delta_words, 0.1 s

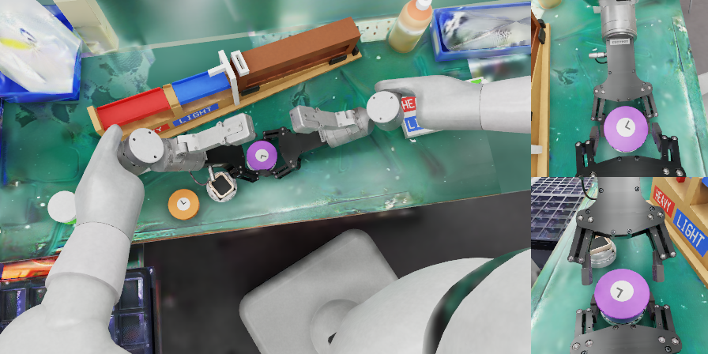R 1 934 257, -88 40 -23, -25 0 97, 61. L -22 893 252, 74 65 19, 25 0 -97, 70. Camera 948, 0 97 22, 100 0 0

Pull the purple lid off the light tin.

R right 0 tipaway 0 close 11 L right 5 down 6 away 1 tipaway 0 open 1
